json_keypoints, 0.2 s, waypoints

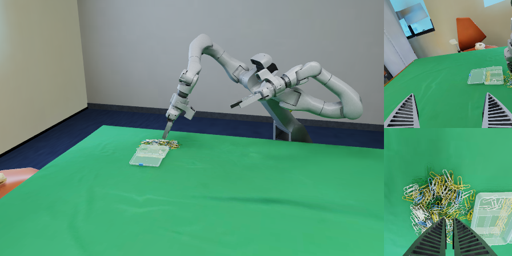R 542 -32 60, 36 -16 -92, 49 87 4, 12. L 289 282 289, 93 -1 -36, -13 -94 -31, 119. Camera 1015 1689 754, -32 -88 -34, -94 34 0
{"right": {"points": [499.7, -13.0, 171.0, 534.4, -46.3, 59.8, 550.2, -18.5, 61.1]}, "left": {"points": [177.3, 283.6, 331.8, 280.3, 216.9, 267.1, 298.3, 347.9, 310.1]}}

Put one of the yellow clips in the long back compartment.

{"right": {"points": [491.3, -29.3, 152.9, 521.4, -66.4, 41.6, 538.9, -38.1, 41.9]}}
